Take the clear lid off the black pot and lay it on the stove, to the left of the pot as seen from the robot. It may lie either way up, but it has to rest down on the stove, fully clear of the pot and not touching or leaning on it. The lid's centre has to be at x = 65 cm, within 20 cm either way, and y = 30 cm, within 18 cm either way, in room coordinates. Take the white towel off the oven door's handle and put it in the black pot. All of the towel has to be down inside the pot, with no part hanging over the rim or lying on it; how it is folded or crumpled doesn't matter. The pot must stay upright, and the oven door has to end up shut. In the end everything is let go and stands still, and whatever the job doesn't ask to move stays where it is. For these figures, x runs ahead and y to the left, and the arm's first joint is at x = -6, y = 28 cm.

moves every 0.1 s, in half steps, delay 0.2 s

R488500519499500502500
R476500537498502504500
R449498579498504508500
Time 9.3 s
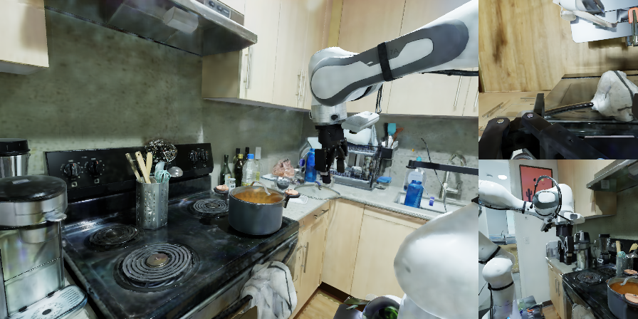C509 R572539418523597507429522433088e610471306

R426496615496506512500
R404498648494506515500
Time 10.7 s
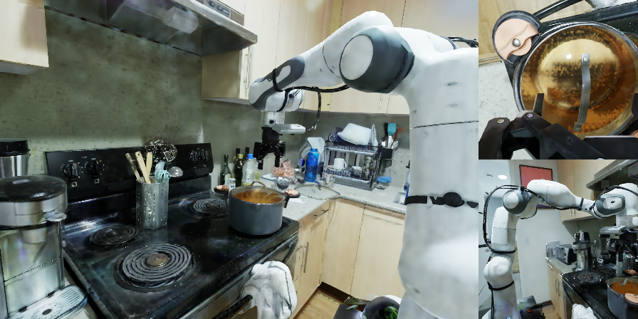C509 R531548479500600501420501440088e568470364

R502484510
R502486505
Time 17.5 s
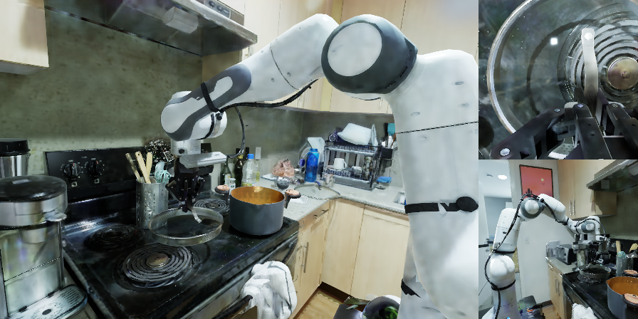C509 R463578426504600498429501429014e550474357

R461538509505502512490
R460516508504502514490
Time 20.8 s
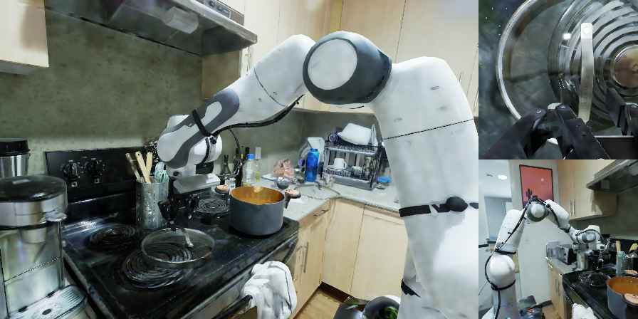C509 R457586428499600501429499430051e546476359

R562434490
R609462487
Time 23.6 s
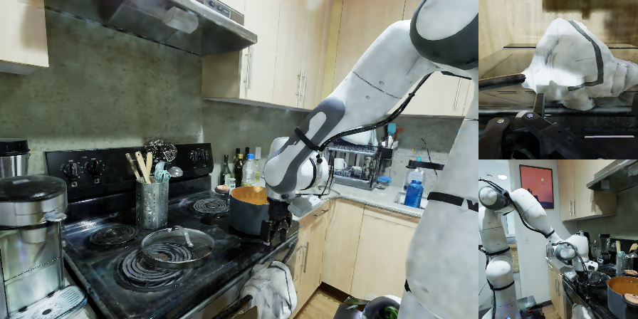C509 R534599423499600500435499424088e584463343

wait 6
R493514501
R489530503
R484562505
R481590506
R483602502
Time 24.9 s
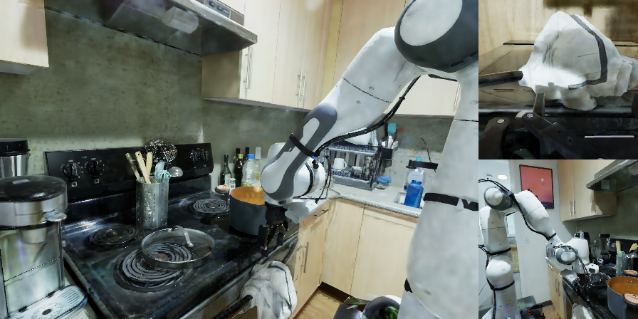C509 R532606424499600501435500424088e578464348

R495566502
R495542502497502501460
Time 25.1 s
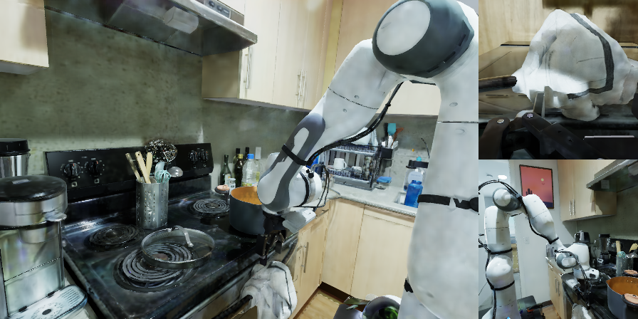C509 R532612424499600501435500424088e574465352

R492524503497502501460
R490512502499502502460
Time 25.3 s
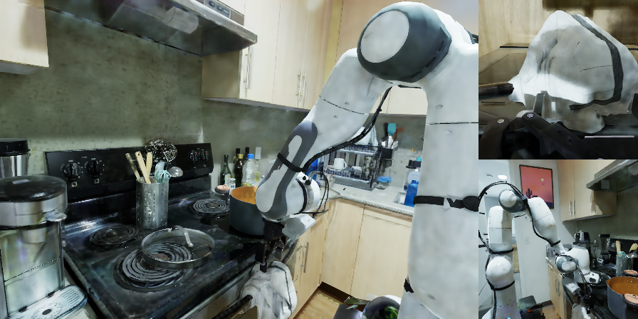C509 R532617424500600500435500424085e570467355

R489508499499502502460
R490506497499502502460
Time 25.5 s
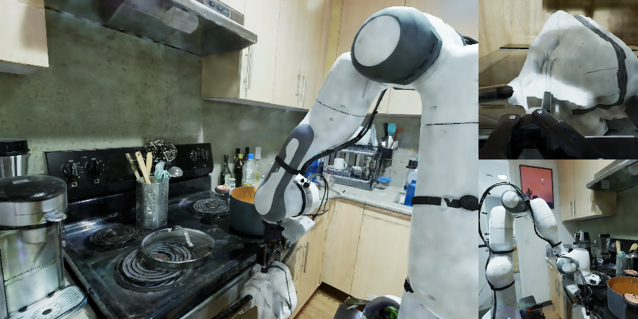C509 R533618424500600500435500424070e569467356

R491506495499502502460
R492506498499502502460
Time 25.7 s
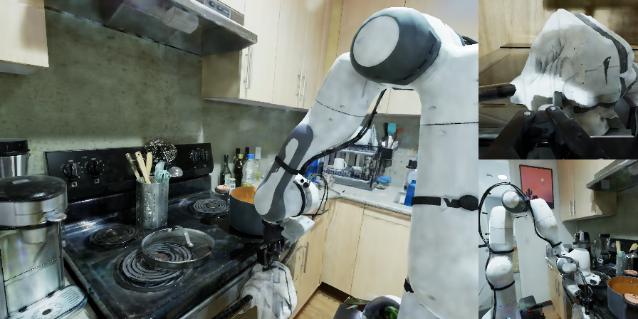C509 R532618425500600500435500424052e569467356

R496506498499500502462
R500504500500500500472
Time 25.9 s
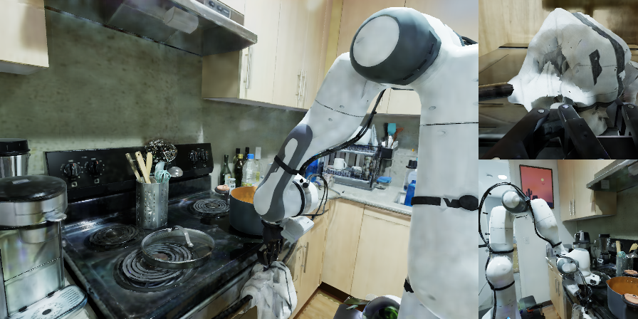C509 R531618424499600500435500424028e569467356

R502502501500500500480
R501500503500500500480
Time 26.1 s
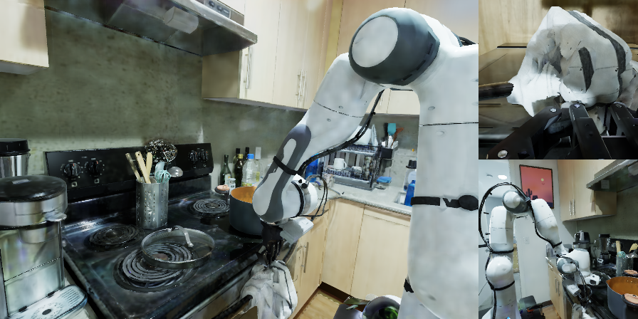C509 R531618424499600500435499424020e568467357

R501500503500500500480
hold
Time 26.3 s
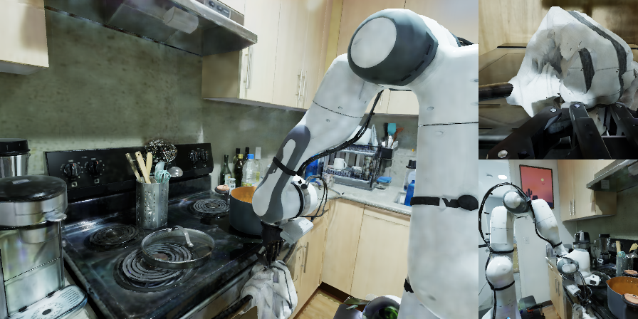C509 R531619424499600500435500424020e568467357

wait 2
R503480499
R503462499
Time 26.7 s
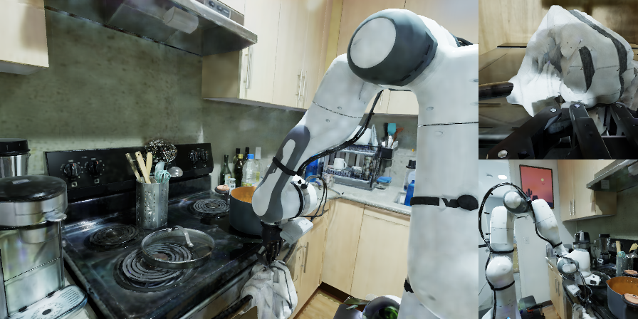C509 R531619424499600500435500424020e568467357

R501424498
R505390496
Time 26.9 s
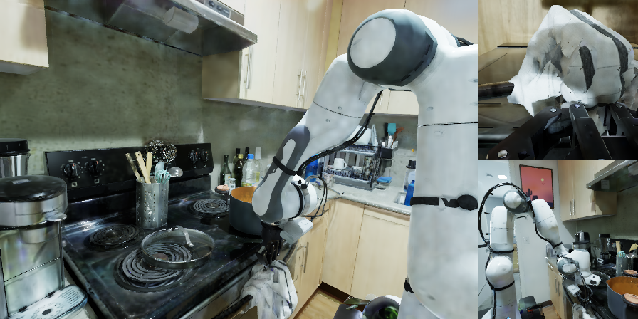C509 R531618425499600500435500424020e568467356

R508348493
R512318490
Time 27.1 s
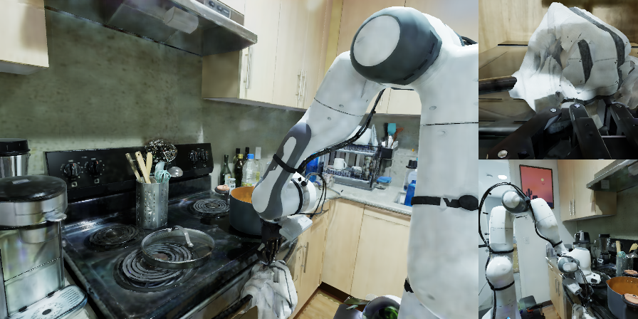C509 R530615425499600500436499424020e570467355

R514302487
R516298483
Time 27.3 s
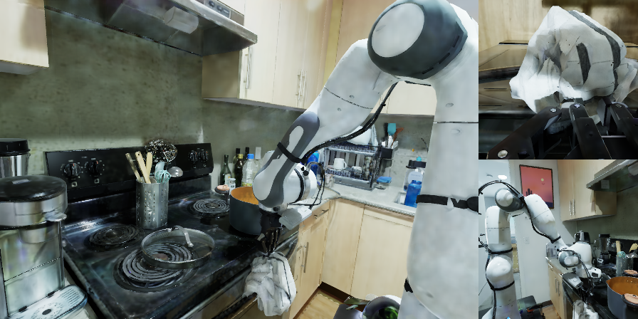C509 R529603426499600499436499423020e577464348

R518300482
R518306482
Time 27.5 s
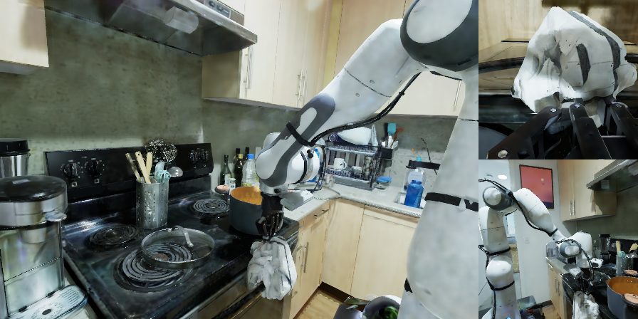C509 R529589426498600499436498423020e585463341

R517312489502504496490
R516316495501504494490
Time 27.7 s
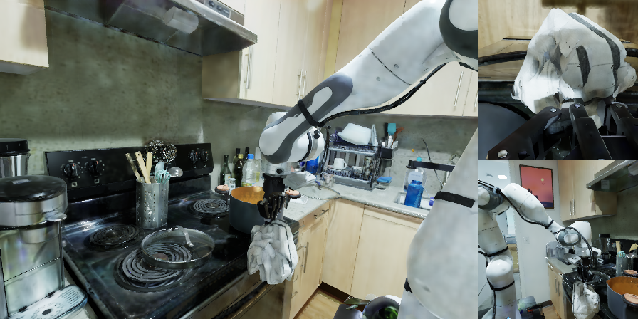C509 R529578426497600499436498423020e590462336

R518320509501510494490
R516322522501514494490
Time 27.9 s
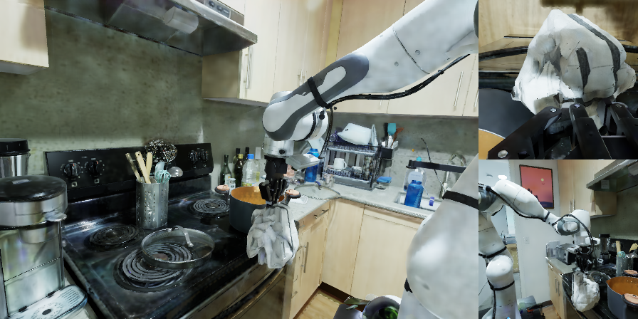C509 R529560425496600499437497423020e596463330

R511332549501518494490
R508340567499520493490
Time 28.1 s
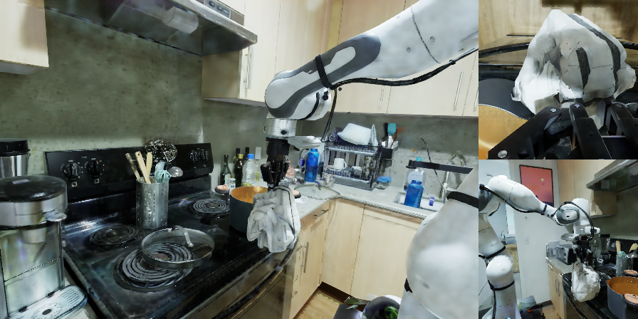C509 R529547427496600500435497424020e597463328

R502364600497524492490
R494388628495526493490
